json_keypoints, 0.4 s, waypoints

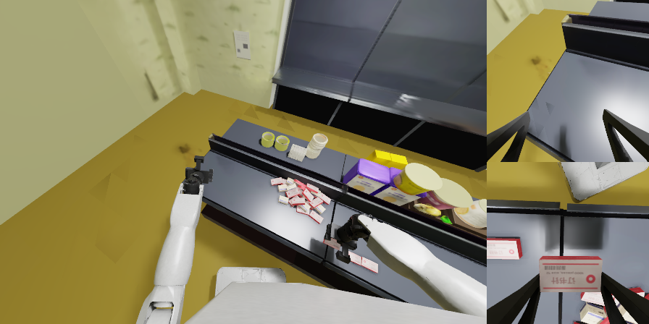R 284 -357 97, -10 5 -99, 41 91 1, 68. L 605 294 178, 79 7 -61, -1 -99 -14, 89. Base. Camera 158 60 896, 58 1 -82, 2 -100 0
{"right": {"points": [296.2, -363.3, 216.3, 266.6, -397.6, 96.7, 302.4, -317.1, 97.2]}, "left": {"points": [510.8, 284.9, 251.5, 604.5, 239.9, 170.5, 606.0, 347.8, 185.6]}, "base": [0.0, 0.0, 0.000]}

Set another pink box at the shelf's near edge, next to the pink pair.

{"right": {"points": [222.3, -461.1, 188.6, 169.1, -486.3, 75.6, 204.8, -408.3, 74.0]}, "left": {"points": [510.8, 285.0, 251.6, 604.5, 239.9, 170.7, 606.1, 347.6, 185.7]}}
